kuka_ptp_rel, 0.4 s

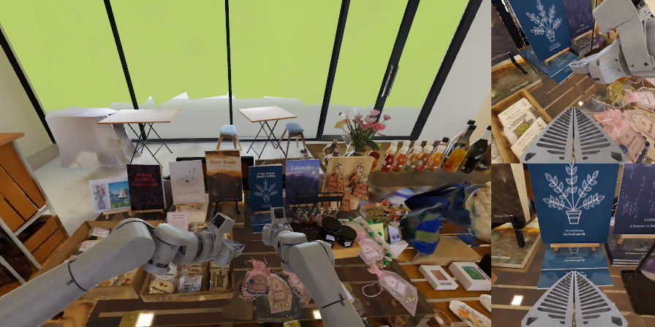R joints -50 3 -17 -105 8 -52 -18, 637 -77 30, 79 6 -61, 8 -100 0, 0. L joints 38 53 34 -129 -61 54 15, 503 40 74, 53 -47 -71, -67 -75 0, 0. Base. Camera 48 24 674, 87 0 -50, 0 -100 0

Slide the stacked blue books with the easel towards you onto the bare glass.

R: PTP_REL {A1 3.23, A2 0.23, A3 0.85, A4 4.21, A5 0.21, A6 0.95, A7 0.59}
